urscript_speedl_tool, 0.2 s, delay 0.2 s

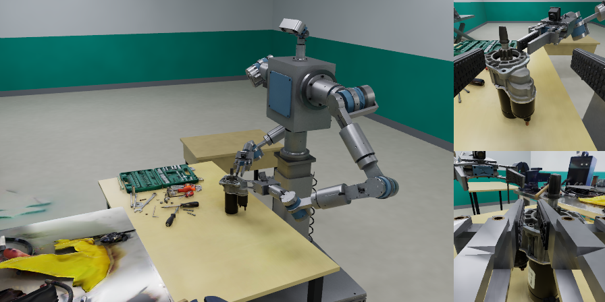R 57 779 1835, -17 5 -98, -99 -2 17, 14. L 97 759 1741, -36 17 92, 93 0 37, 91. Camera 968, 0 34 94, 100 0 0

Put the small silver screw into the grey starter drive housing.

speedl(in_tool([0.071, 0.006, -0.154, -0.01, 0.00, -0.02]), a=5) # right
rq_move(156) # right
speedl(in_tool([0.000, 0.000, 0.000, 0.00, 0.00, 0.00]), a=5) # left
rq_move(0) # left
